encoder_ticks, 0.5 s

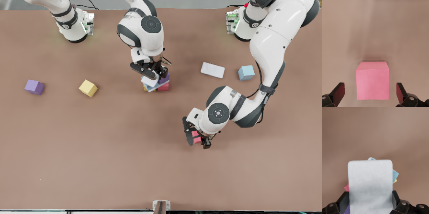R joints 42 21 13 -110 -9 131 89, 367 -30 151, 1 -2 -100, -49 -87 2, 73. L joints -11 49 -22 -78 20 125 42, 656 200 75, 0 0 -100, -98 -20 0, 86. Camera 856 27 1053, -33 -2 -94, 0 100 -2
2520,2292,2192,795,1949,3536,3058,73,1926,2609,1793,1158,2278,3467,2521,86

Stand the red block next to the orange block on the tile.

2520,2297,2194,802,1967,3544,3053,33,1928,2603,1793,1149,2273,3469,2520,86
